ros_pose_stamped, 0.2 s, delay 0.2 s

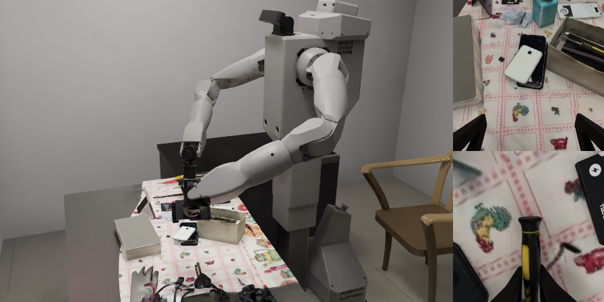R 499 -79 14, 13 22 -97, 85 -53 -1, 16. L 614 367 177, -15 -73 -67, -98 21 0, 81. Camera 974 1695 913, -33 -88 -34, -94 35 0
right_pose: {position: {x: 0.4992, y: -0.0788, z: 0.0139}, orientation: {x: -0.867, y: -0.482, z: -0.109, w: 0.064}}
right_gripper: {position: 0.0156}
left_pose: {position: {x: 0.6142, y: 0.3674, z: 0.1769}, orientation: {x: 0.575, y: -0.709, z: 0.258, w: 0.316}}
left_gripper: {position: 0.0806}

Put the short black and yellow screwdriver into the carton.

right_pose: {position: {x: 0.4966, y: -0.0800, z: 0.0478}, orientation: {x: -0.867, y: -0.482, z: -0.108, w: 0.065}}
right_gripper: {position: 0.0000}
left_pose: {position: {x: 0.6124, y: 0.3670, z: 0.1741}, orientation: {x: 0.575, y: -0.710, z: 0.257, w: 0.315}}
left_gripper: {position: 0.0809}
